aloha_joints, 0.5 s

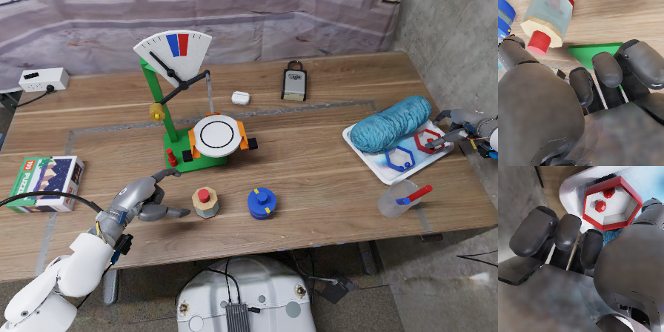R joints -49 -61 -2 -59 -24 12 25, 550 -637 57, 10 13 -99, -79 61 0, 82, tips -56 -118 237, -54 -217 237, -14 -136 142, 7 -136 145, 23 -141 130. L joints 86 59 7 -131 7 14 3, 425 129 112, 14 -66 -74, 98 21 -1, 91, tips -48 114 231, -50 222 232, -12 139 144, 10 141 147, 28 145 133. Camera 98 -4 788, 50 -7 -86, -13 -99 0
[1.494, 1.028, 0.123, -2.288, 0.124, 0.252, 0.057, 0.96, -0.048, 0.114, 0.231, -0.050, 0.222, 0.232, -0.012, 0.139, 0.144, 0.010, 0.141, 0.147, 0.028, 0.145, 0.133, -0.856, -1.063, -0.037, -1.026, -0.421, 0.202, 0.438, 0.86, -0.056, -0.118, 0.237, -0.054, -0.217, 0.237, -0.014, -0.136, 0.142, 0.007, -0.136, 0.145, 0.023, -0.141, 0.130]

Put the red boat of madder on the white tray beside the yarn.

[1.617, 1.064, -0.062, -2.283, 0.064, 0.186, 0.026, 0.98, -0.048, 0.114, 0.232, -0.050, 0.221, 0.232, -0.012, 0.139, 0.144, 0.010, 0.141, 0.147, 0.028, 0.145, 0.133, -1.218, -1.177, 0.297, -1.302, -0.291, 0.099, 0.534, 0.88, -0.056, -0.119, 0.237, -0.054, -0.216, 0.237, -0.014, -0.136, 0.142, 0.007, -0.136, 0.145, 0.023, -0.142, 0.130]
